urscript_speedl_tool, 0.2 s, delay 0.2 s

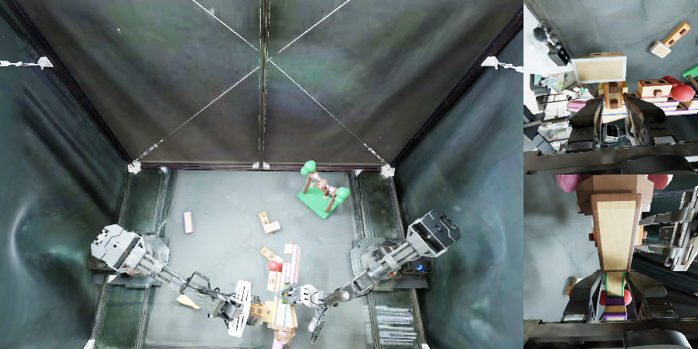R 81 1069 88, -87 50 0, -50 -87 1, 31. L 6 1052 39, 48 88 -1, 16 -8 98, 30. Camera 1241, 1 89 45, 100 -2 0

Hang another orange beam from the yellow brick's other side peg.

speedl(in_tool([0.000, 0.000, 0.000, 0.00, 0.00, 0.00]), a=5) # right
rq_move(255) # right
speedl(in_tool([-0.001, -0.001, -0.003, 0.00, 0.00, 0.00]), a=5) # left
rq_move(255) # left
